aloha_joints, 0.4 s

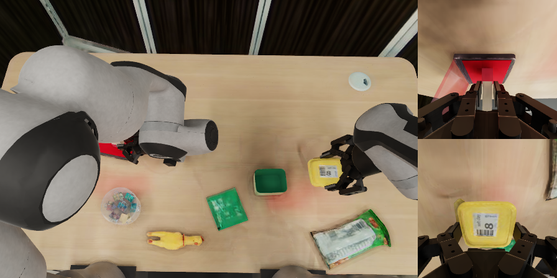R joints 5 -18 -35 -164 17 135 3, 297 -329 128, -1 42 -91, -100 -3 0, 72. L joints -12 21 -14 -143 68 117 -27, 397 226 47, 16 78 -60, -98 21 0, 19. Camera 73 -24 900, 37 0 -93, 2 -100 0
[-0.213, 0.364, -0.248, -2.489, 1.183, 2.042, -0.477, 0.22, 0.089, -0.312, -0.602, -2.855, 0.292, 2.355, 0.044, 0.84]

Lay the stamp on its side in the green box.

[-0.216, 0.363, -0.248, -2.489, 1.183, 2.041, -0.477, 0.00, 0.089, -0.312, -0.602, -2.855, 0.292, 2.355, 0.044, 0.59]
